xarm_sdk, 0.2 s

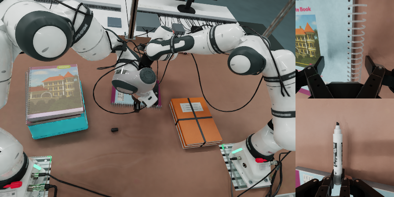R 558 -8 25, -2 31 -95, -11 -94 -31, 16. L 343 26 23, 30 -3 -95, -95 11 -30, 79. Camera -251 201 865, 58 -23 -78, -14 -97 18
right.set_servo_cartesian([557.7, -7.8, 25.4, -161.9, 3.0, -5.4])
right.set_gripper_position(157)
left.set_servo_cartesian([342.9, 25.6, 22.8, -162.3, 0.5, -96.5])
left.set_gripper_position(756)

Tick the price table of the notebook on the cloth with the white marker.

right.set_servo_cartesian([557.8, -7.8, 25.3, -161.9, 3.1, -5.4])
right.set_gripper_position(0)
left.set_servo_cartesian([342.0, 20.8, 12.6, -162.2, 0.0, -96.6])
left.set_gripper_position(750)
